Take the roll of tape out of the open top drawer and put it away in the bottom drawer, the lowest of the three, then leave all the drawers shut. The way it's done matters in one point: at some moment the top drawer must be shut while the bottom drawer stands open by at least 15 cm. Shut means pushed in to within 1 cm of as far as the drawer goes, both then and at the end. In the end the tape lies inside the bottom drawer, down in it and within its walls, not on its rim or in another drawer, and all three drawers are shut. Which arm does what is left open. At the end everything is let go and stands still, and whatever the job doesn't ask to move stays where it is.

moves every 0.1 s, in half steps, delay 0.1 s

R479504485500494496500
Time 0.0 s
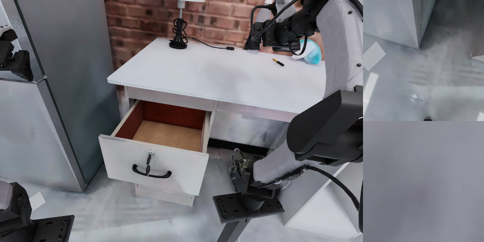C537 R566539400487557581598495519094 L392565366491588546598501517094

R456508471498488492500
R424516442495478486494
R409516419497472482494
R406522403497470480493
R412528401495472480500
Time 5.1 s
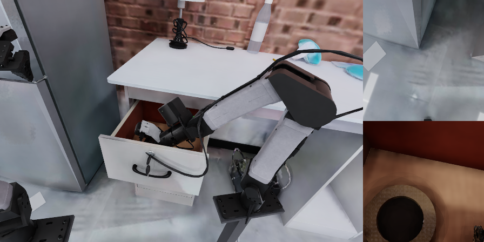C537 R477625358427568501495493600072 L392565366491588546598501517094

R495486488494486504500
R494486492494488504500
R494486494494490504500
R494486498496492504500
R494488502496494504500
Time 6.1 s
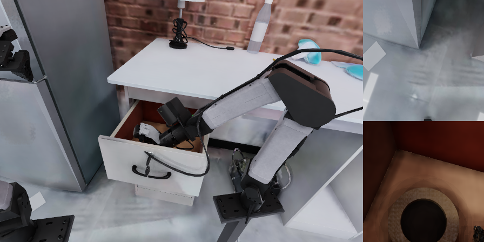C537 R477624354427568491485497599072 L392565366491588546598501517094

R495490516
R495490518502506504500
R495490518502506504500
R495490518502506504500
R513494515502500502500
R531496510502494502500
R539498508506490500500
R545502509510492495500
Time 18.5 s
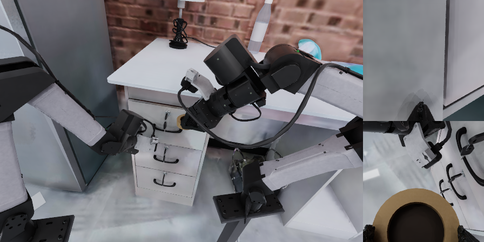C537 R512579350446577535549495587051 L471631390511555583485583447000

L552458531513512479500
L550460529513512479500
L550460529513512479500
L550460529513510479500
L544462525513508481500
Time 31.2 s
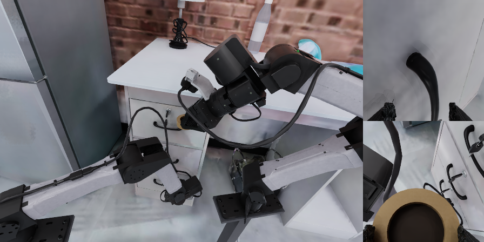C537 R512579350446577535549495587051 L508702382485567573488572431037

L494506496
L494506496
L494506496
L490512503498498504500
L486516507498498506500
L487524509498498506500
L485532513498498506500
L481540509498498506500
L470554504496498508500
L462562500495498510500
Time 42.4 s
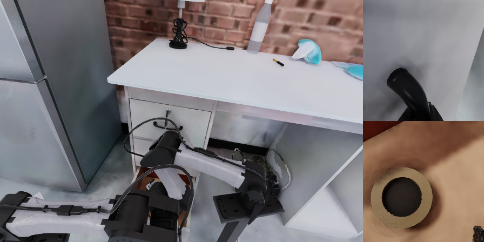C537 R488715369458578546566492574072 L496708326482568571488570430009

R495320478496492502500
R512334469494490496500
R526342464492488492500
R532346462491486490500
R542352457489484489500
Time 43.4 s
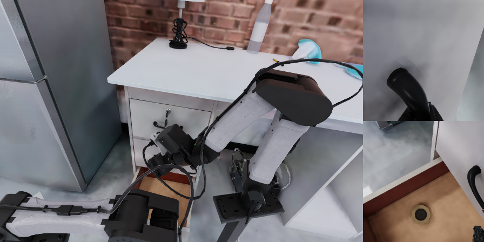C537 R490639364448573545563498577072 L496708326482568571488570430009

R587386441488480473500 L513500589
R579374443491480477500 L521500617
R581370443491480479500 L524500639
R585372443491480479500 L527502645
R583384445491480481500 L529502647
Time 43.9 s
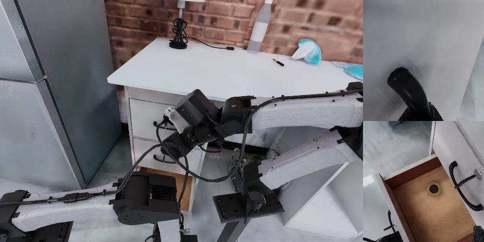C537 R502610358449576540558496581072 L499707341482566573488572432009

R579394447491482483500 L529502649
R567426454491482485500 L529504647
R556446461493484486500 L529504643
R540476470493486490500 L523504621
R527488474496488494500 L520506601
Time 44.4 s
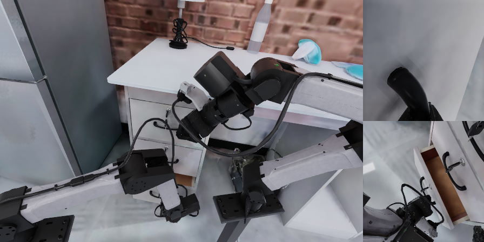C537 R512588352452580536554495584072 L503708369482566573488572432008

R515492479496488498500 L514506573
R507488482498490502500 L509506556
R503484484498490504500 L509506542
R501482486498490506500 L508506538
R501482488498492506500 L506506528494502500493
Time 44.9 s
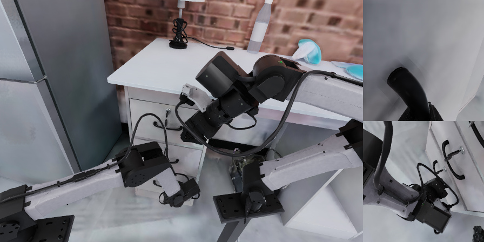C537 R515589350456583534552493585072 L505708384482566573488572432008

R500488492500494506500 L505506518494502500493
R500496496 L503506512494502500493
L503506512494502500493
L503506512494502500493
L503506512494502500493
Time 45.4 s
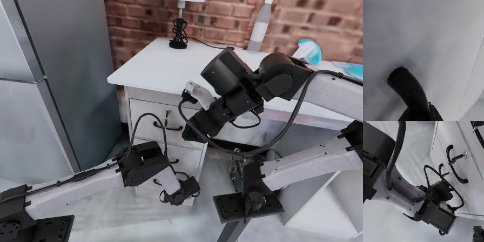C537 R515586349452582532550495587072 L506708386482565573488573432008

L505506510494502500493
L505506510494502500493
L505506510494502500493
L505506510494502498493
L505506510494502498493
L505508510494502498493
L505508510494502498493
L504504508494502498527
L504502504494502498527
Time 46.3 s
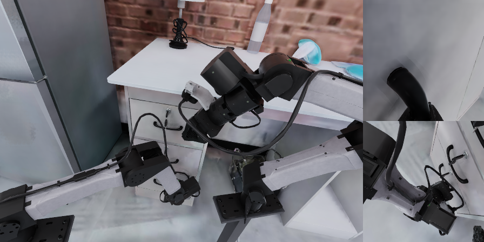C537 R515586349452582532549495587072 L506707386482565573486572432011

L502494498496498494528
L502480504499490484509
L502464502499488480509
L502448500499486476505
L505440484496486474509
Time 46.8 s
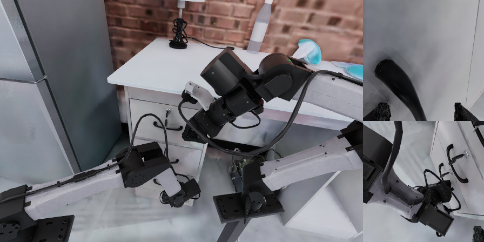C537 R515586349452582532549495587072 L505707384480564574474569433043

L508444471496484474507
L503458448496484474518
L499470424494484474515
L489486417491484477520
L487492423490482475513
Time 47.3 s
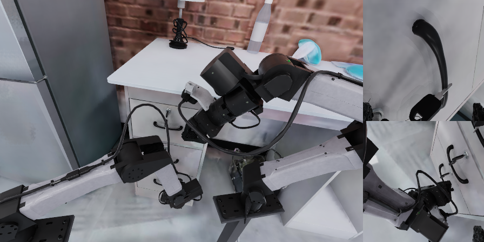C537 R515586349452582532549495587072 L505696379481562576473571435066

L485496449490480475508
L486498467491478477500
L489500483491478477500
L489500485489480479500
L489502485489482481500
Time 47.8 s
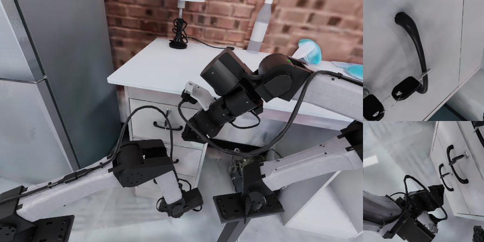C537 R515586349452582532549495587072 L505695370483562577475573436079

L489502485489482481500
L489502485489482481500
L489502485489482481500
L493504486489484483500
L495508488489486483500
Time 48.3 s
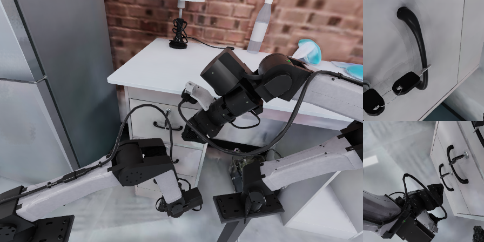C537 R515586349452582532549495587072 L504694370483563576478573435079

L495512490491488487500
L494512492493490490500
L496508496496494492500
L498504498
hold
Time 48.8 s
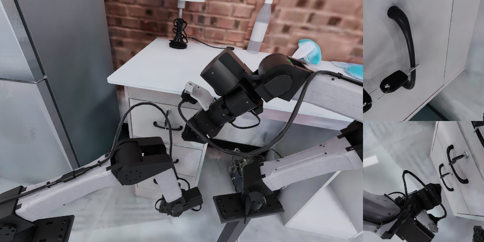C537 R515586349452582532549495587072 L504695368483567572485571431079

L504498506
L504496506
L504496506
L504496506
L504496506
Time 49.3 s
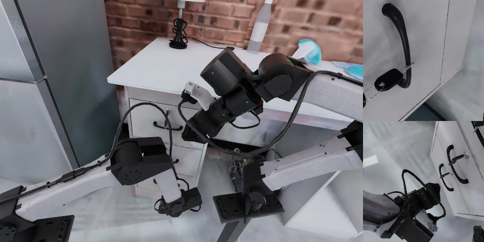C537 R515586349452582532549495587072 L503696367483568572486570430079

L502496504
L504496504
L504498502
hold
hold
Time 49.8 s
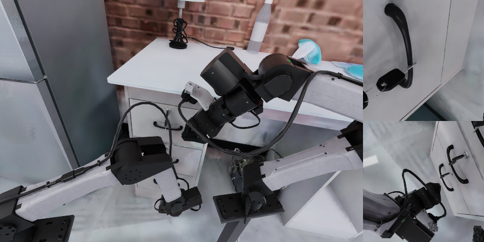C537 R515586349452582532549495587072 L503695368483568572486570430079

hold
hold
hold
hold
hold
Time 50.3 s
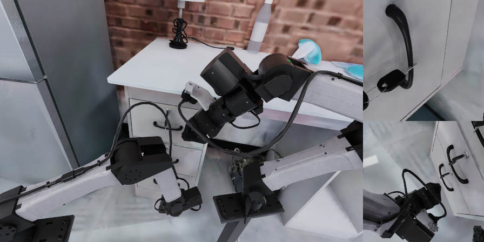C537 R515586349452582532549495587072 L504695368483568572487570430079

done
